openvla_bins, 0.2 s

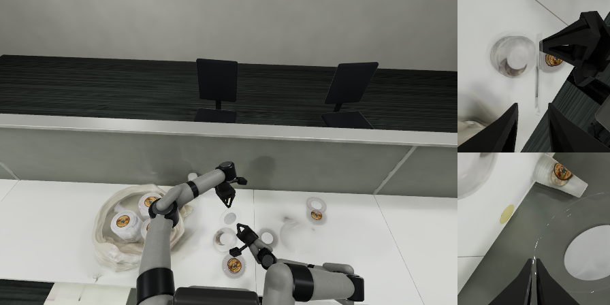R 49 354 1095, -47 -34 81, -52 -64 -57, 4. L -6 237 1045, 16 89 44, 43 34 -84, 28. Camera 1197, 2 -69 -72

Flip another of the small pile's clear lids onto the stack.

128 128 128 128 128 128 0 127 130 128 128 128 128 83
